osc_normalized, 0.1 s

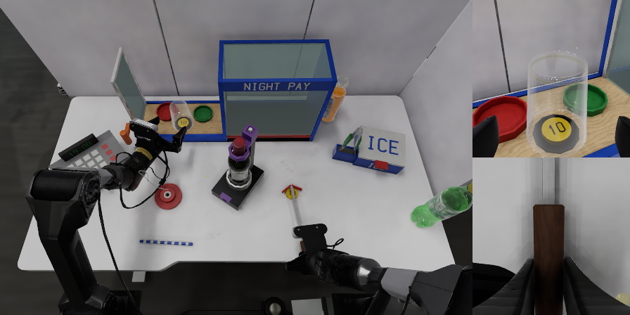R 131 -190 16, 22 4 -98, 14 -99 0, 20. L 499 211 103, 90 -36 -24, -37 -93 1, 87. Camera -4 -9 855, 47 2 -88, 2 -100 -1

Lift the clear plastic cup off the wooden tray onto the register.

[0.000, 0.000, 0.000, 0.000, 0.000, 0.000, 0.85, 0.066, -0.029, -0.018, 0.000, 0.000, 0.000, -0.77]
